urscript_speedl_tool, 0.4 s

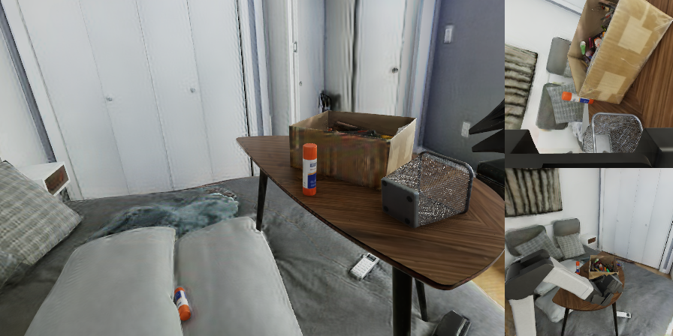R 363 176 485, -80 30 51, 42 90 13, 34. Camera 304, -2 39 92, 100 6 0

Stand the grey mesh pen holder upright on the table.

speedl(in_tool([-0.010, 0.024, 0.021, 0.06, 0.01, 0.07]), a=5)
rq_move(138)
